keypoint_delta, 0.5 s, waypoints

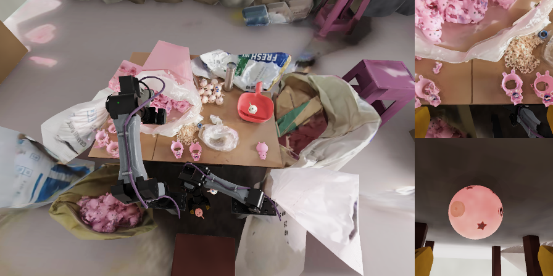R -29 1267 169, 13 79 -60, 97 4 25, 82. L -228 618 440, 1 88 47, 100 1 -5, 93. Camera 1336, 1 87 49, 100 -2 0

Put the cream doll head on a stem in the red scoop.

R497546480493500500501506506 L500500500
